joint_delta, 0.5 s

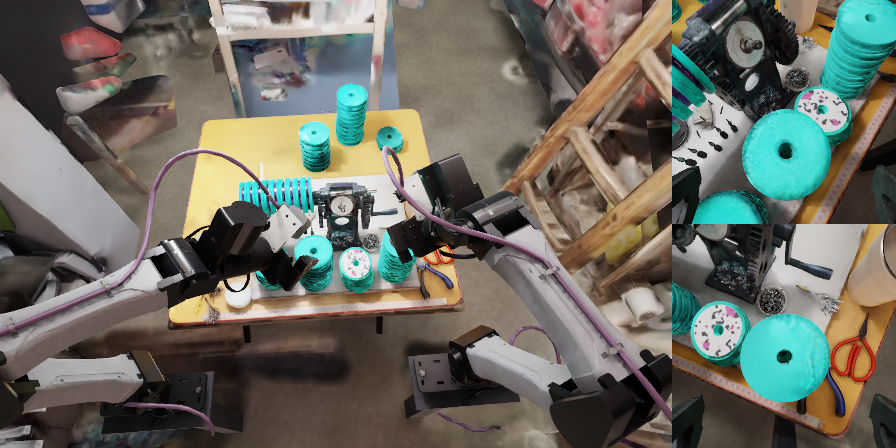R joints 22 59 61 -63 0 -1, 223 -216 221, 43 19 -88, 39 -92 0, 88. L joints -54 72 52 -21 -1 0, 217 8 208, 44 -61 -65, -81 -59 0, 89. Camera -129 -49 878, 50 -3 -87, -7 -100 -1

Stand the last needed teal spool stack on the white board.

R496497507503493494501 L500499505485504501501
